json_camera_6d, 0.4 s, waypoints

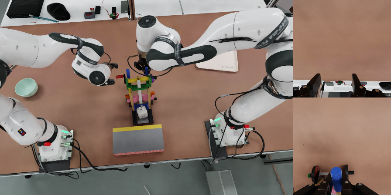R 0 -147 951, 0 39 92, 100 -8 3, 19. L -247 -210 1091, -7 -34 94, -99 12 -3, 62. Camera 1050, -1 -42 -91
{"right": {"position": [0.000, -0.147, 0.951], "rotation": [-0.091, -0.918, 0.387, 0.996, -0.084, 0.034], "gripper": 0.019}, "left": {"position": [-0.247, -0.210, 1.091], "rotation": [0.096, 0.932, 0.349, -0.993, 0.115, -0.034], "gripper": 0.062}}

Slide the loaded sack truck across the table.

{"right": {"position": [0.003, -0.149, 0.956], "rotation": [-0.097, -0.917, 0.387, 0.995, -0.093, 0.029], "gripper": 0.000}, "left": {"position": [-0.247, -0.210, 1.091], "rotation": [0.096, 0.932, 0.349, -0.993, 0.115, -0.035], "gripper": 0.062}}
